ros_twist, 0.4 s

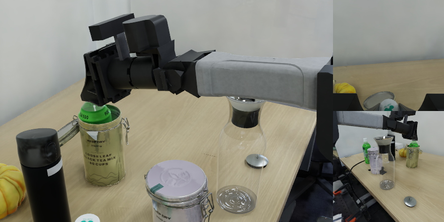R 650 -98 197, 96 -16 -25, -16 -99 0, 28. Camera 201 494 555, 38 -79 -48, -90 -43 0

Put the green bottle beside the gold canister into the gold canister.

twist: {linear: {x: 0.001, y: 0.005, z: 0.002}, angular: {x: 0.00, y: 0.00, z: 0.00}}
gripper: {position: 0.000}
